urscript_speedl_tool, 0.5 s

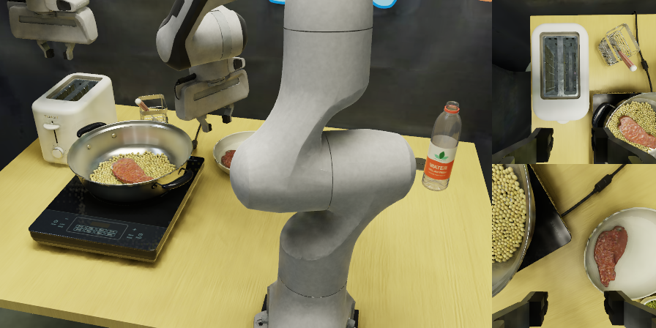R -66 583 1067, 12 98 -17, 68 4 73, 50. L -436 453 1160, 0 100 0, 97 0 -24, 35. Camera 745, 0 55 84, 100 0 0

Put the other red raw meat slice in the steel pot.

speedl(in_tool([-0.032, 0.082, 0.049, 0.00, -0.06, -0.06]), a=5) # right
rq_move(85) # right
speedl(in_tool([0.000, 0.000, 0.000, 0.00, 0.00, 0.00]), a=5) # left
rq_move(138) # left
